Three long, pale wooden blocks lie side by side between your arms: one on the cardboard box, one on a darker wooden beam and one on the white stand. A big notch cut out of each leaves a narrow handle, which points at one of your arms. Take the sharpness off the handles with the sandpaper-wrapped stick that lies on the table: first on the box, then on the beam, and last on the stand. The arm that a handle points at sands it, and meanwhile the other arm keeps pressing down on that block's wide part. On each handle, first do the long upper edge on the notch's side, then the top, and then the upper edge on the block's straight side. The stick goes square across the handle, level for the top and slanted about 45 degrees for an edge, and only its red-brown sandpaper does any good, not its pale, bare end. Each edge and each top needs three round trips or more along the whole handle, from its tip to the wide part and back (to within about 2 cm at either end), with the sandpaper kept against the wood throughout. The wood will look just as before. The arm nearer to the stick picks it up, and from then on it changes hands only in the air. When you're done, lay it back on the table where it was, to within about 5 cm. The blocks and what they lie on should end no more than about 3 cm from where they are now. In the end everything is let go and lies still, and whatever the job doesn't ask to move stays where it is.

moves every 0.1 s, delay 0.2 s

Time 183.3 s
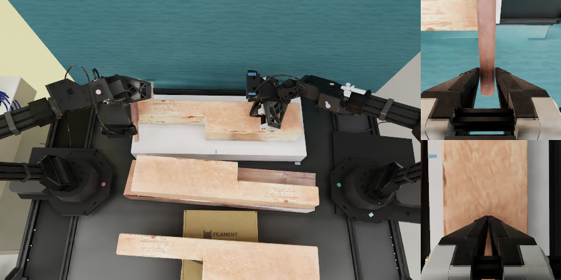C569 R527691341450587502501498600000 L441677351502586551400502500017

R502516496498499495500
R502515497498499496500
R502517496498499495500
R502516497498499496500
R502516497498499496500
R502516497498500496500
R501516497498499496500
R501516497498499496500 L502498504498500500490
R501515497498499496500 L504496508496500499490
R502516497498499496500 L506497510492499499490
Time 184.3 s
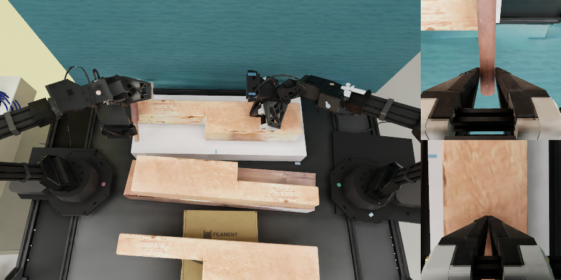C569 R527691341450587502501498600000 L441677351502586551400502501017

R502516497498499495500 L506499509489499499490
R502516497498499496500 L506502508485499500490
R501515497498499496500 L507502508483499499490
R502516497498499496500 L506503508481499499490
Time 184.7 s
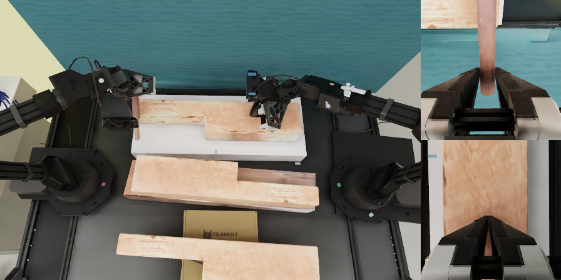C569 R527691341450587502501498600000 L443677354501592540400501501017

R502516496498499496500 L504505509480499499490
R502516497498500496500 L500508509481499499490
R502516497498499495500 L498510509482499499490
R501516497498499496500 L498511507484499498490
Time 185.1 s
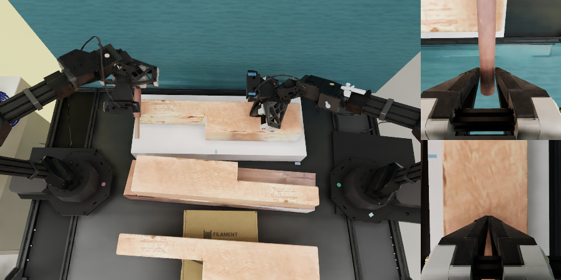C569 R527691341450587502501498600000 L443680357501598519400501500017

R502516497498499496500 L498512506485500498490
R502516496498499496500 L499509505489500498490
R502516497498500496500 L498507503492499498490
R502515497498500496500 L500503501496500499490
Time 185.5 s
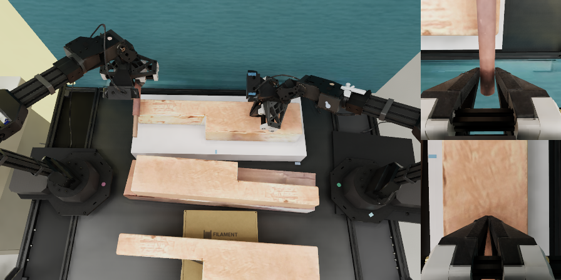C569 R527691341450587503501498600000 L442684359501600502400501499017

R501515497498499496500
R501515497498499496500
R502516497498499495500
R502516497498499496500
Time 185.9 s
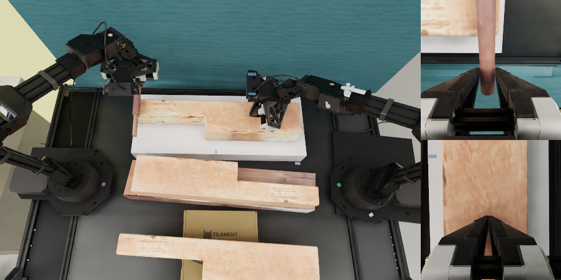C569 R527691341450587503501498600000 L442685360502600499400502499017

R501516497498499496500
R501516497498499496500
R502515497498499496500
R502515497498499496500
R502515497498499496500
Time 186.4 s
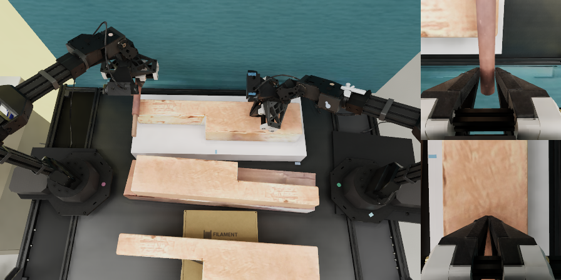C569 R527691341450587503501498600000 L441685360502600498400502499017

R502516497498499496500
R502516497498499496500
R502515497498499496500
R502516497498499495500
R502516497498499496500
R502516496498499496500 L503500501505500499490
R502516497498499495500 L505502501511500499490
R501516497498499495500 L513503499510500500490
R502516497498500496500 L521504498506500500490
R501516497498499496500 L531504496
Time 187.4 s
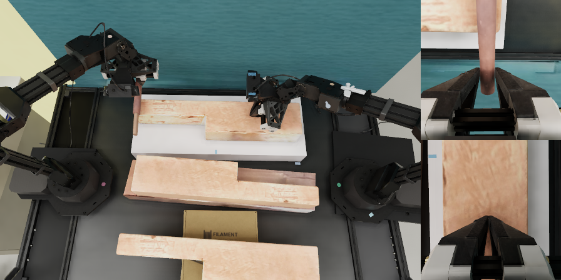C569 R527691341450587503501498600000 L443685361503600507400503499018

R502516496498499496500 L538502497502501501490
R502516496498499496500 L546500497
R501515497498499496500 L550500496502501500490
R501516497498499496500 L553499497502501500490
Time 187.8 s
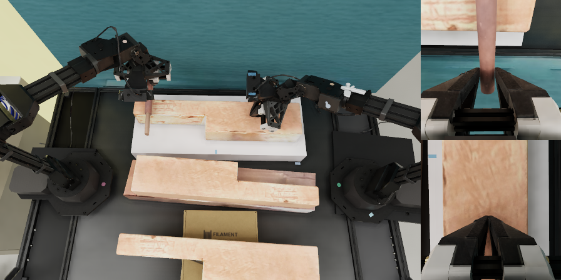C569 R527691341450587503501498600000 L455685361502599510400502498017

R502516497498499496500 L554500497502501500490
R502516497498499496500 L553499497503501500490
R502515497498500496500 L553499496
R501515497498499496500 L548498496503501501490
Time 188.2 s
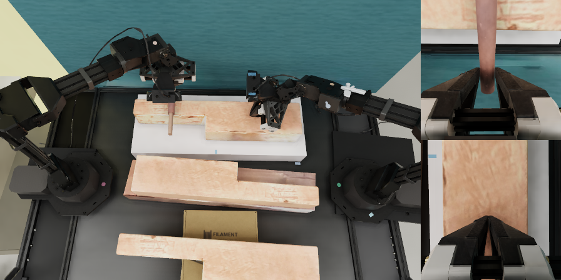C569 R527691341450587503501498600000 L473686361502599512400502499018

R501516497498499496500 L545497496
R501516497498499496500 L538495496503501500490
R502516497498499495500 L533495496
R502517496498499495500 L523495496504500499490
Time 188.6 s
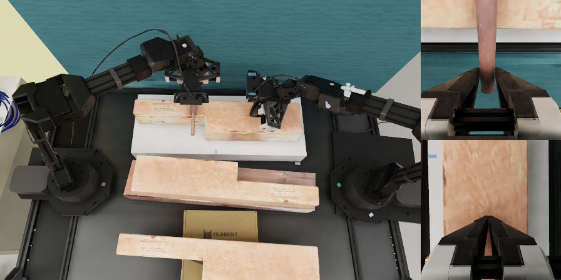C569 R527691341450587503501498600000 L488685361501599514400501499018

R502516496498499496500 L517495496505500499490
R502516497498499496500 L507495496506500499490
R502516496498499496500 L500495496506501499490
R502517496498499495500 L490497496505500499490
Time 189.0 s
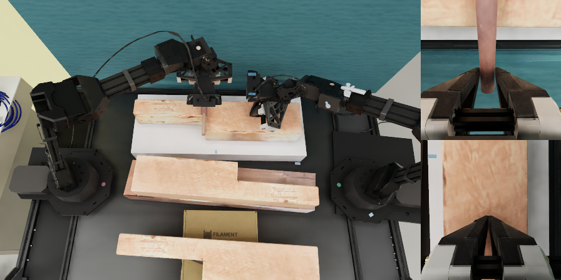C569 R527691341450587503501498600000 L493685361501598518400501500017

R501515497498499496500 L481496497504500499490
R502516497498499495500 L470496496504500499490
R502516496498499495500 L462496498504500499490
R502516497498499496500 L454496500503500499490
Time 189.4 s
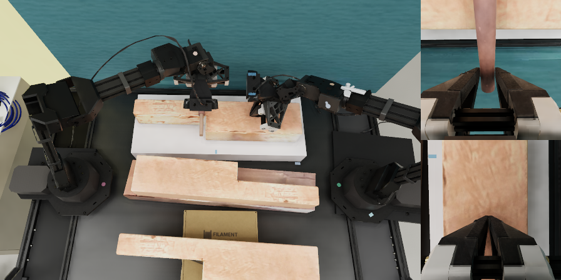C569 R527691341450587503501498600000 L488686360501598522400501500018

R502516497498499496500 L449496502503499499490
R502516497498499496500 L447497501503500499490
R502516497498500496500 L446498500503500499490
R502516496498499496500 L447499499503500500490
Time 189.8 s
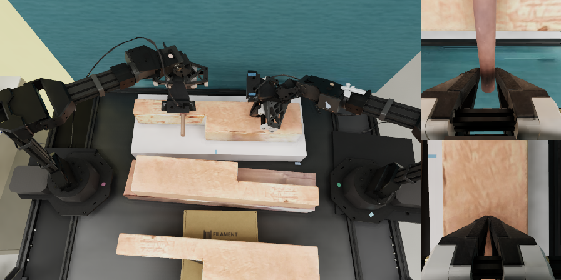C569 R527691341450587503501498600000 L472686360501597524400502499017

R501515497498499496500 L447500499
R502516496498499496500 L451501499503500500490
R502516497498499495500 L455502499
R502516497498499496500 L462502499503500500490
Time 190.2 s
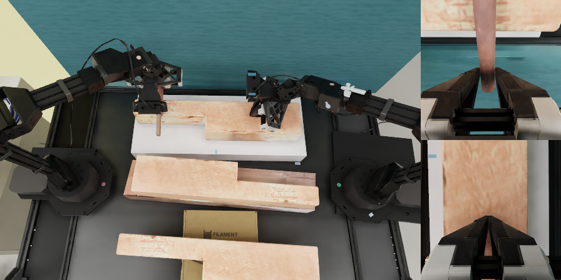C569 R527691341450587503501498600000 L454685360502596526400502499017

R502516497498499496500 L467503499
R502515497498499496500 L477503499502501500490
R502516497498499496500 L484503499502501500490
R502516497498499496500 L490503499503500501490
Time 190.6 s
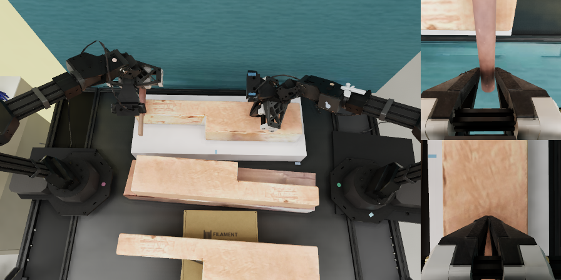C569 R527691341450587503501498600000 L443685360503596529400503499017

R502516497498499495500 L494504499503500501490
R502516497498500496500 L497504498
R502516497498499496500 L498504498
R502515497498499496500 L498505498
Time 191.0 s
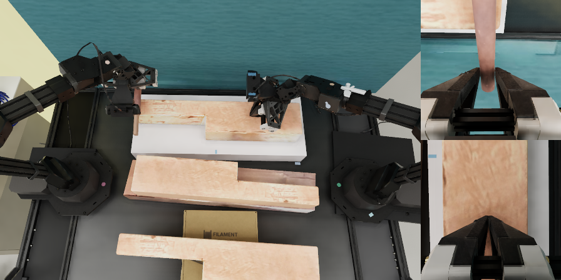C569 R527691341450587503501498600000 L442685361503595532400504499017

R502516497497499495500 L497505498
R502516497498499495500 L499503498
R501516497498500496500 L500502498
R502515497498500496500 L500501498
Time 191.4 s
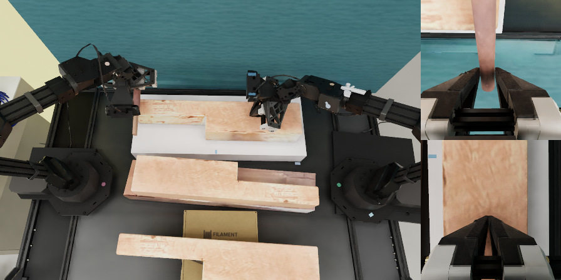C569 R527691341450587503501498600000 L441686361502595532400503499017

R502516497498499496500
R502516496498499496500 L502501499
R502516497498499496500
R502516497498499496500
R501516497498499496500
R501515497498499496500
R502516497498499496500
R502516497498499496500
R502516497498500496500 L503499500505500500490
R502516497498499496500 L506497500510500500490
R501516497497500496500 L516497500509501499490
R502516497498500496500 L523498500506501499490
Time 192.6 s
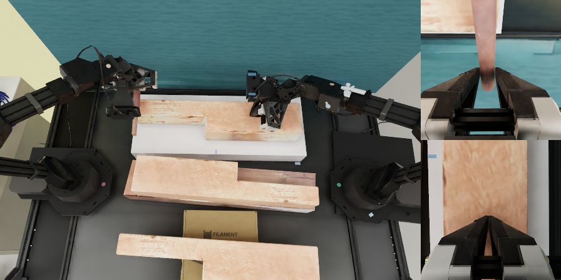C569 R527691341450587503501498600000 L441686360501593537400501499018

R502516497498499496500 L532498501504500500490
R502516497498499496500 L540494502503500499490
R501516497498499496500 L548492502503501499490
R502516497498499496500 L550492504504500499490
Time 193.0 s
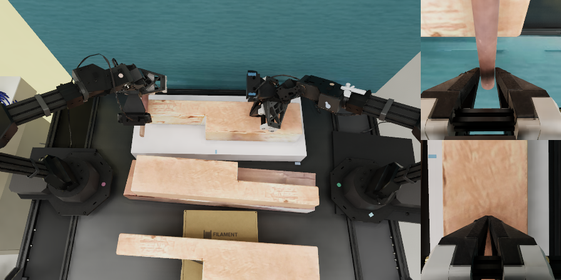C569 R527691341450587503501498600000 L451687359501591541400501500017

R502516497498499496500 L554493503504500499490
R502516497498499496500 L555492503504500498490
R502516497497500496500 L554491503504500498490
R502516497498500496500 L552491503503500498490
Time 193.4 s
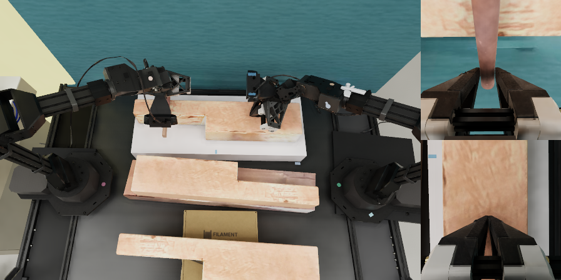C569 R527691341450587503501498600000 L469687359501590543400500500018

R502516497498499496500 L547489504504499498490
R502516497498499496500 L544488504504499498490
R502515497498499496500 L536488503504500498490
R502515497498499496500 L530487503504500498490
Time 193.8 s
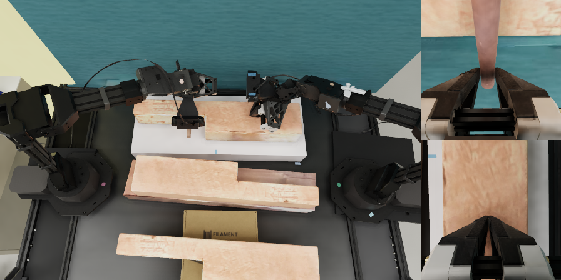C569 R527691341450587503501498600000 L486687359500589545400500500017

R502516497498499496500 L519488504505499498490
R502516497498500496500 L512490505506499498490
R502517496498499495500 L501489505507500497490
R501515497498499496500 L493486504506500497490
